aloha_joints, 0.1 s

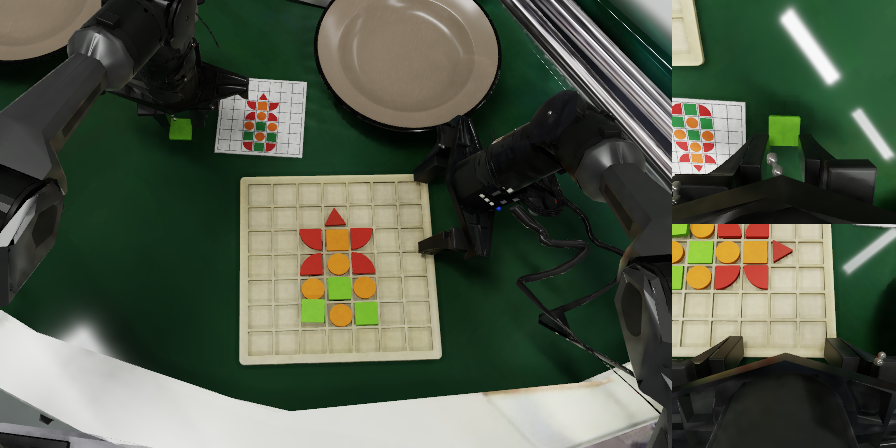R joints 12 123 -77 38 55 70, 360 -107 21, -8 50 -86, 99 16 0, 76. L joints -15 126 -98 0 66 -23, 427 193 40, 5 1 -100, -15 99 0, 24. Camera -7 -1 865, 37 0 -93, 12 -99 5
[-0.253, 2.205, -1.703, 0.008, 1.155, -0.405, 0.28, 0.202, 2.140, -1.345, 0.658, 0.967, 1.220, 0.91]

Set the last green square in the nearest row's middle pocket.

[-0.255, 2.193, -1.716, -0.006, 1.167, -0.419, 0.14, 0.210, 2.171, -1.327, 0.655, 0.951, 1.223, 0.91]
